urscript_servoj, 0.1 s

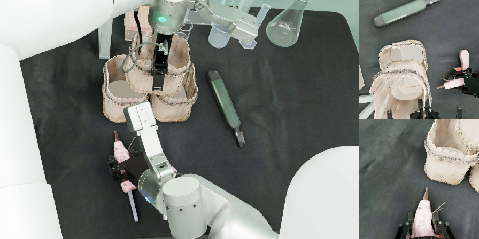R joints 13 6 -59 -97 49 39 -54, 383 103 17, 66 29 -70, 38 -92 -2, 35. L joints -104 11 115 -68 -36 41 -67, 490 55 171, 0 -4 -100, -100 5 0, 3. Camera -6 198 868, 48 -22 -85, -9 -98 20
servoj([0.2214, 0.1019, -1.0363, -1.6952, 0.8617, 0.6859, -0.9499]) # right
rq_move(129) # right
servoj([-1.8188, 0.1925, 2.0143, -1.1902, -0.6362, 0.7125, -1.1701]) # left
rq_move(243) # left

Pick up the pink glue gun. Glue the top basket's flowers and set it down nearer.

servoj([0.2218, 0.0998, -1.0326, -1.6999, 0.8657, 0.6916, -0.9529]) # right
rq_move(255) # right
servoj([-1.8189, 0.1925, 2.0143, -1.1902, -0.6362, 0.7113, -1.1701]) # left
rq_move(255) # left
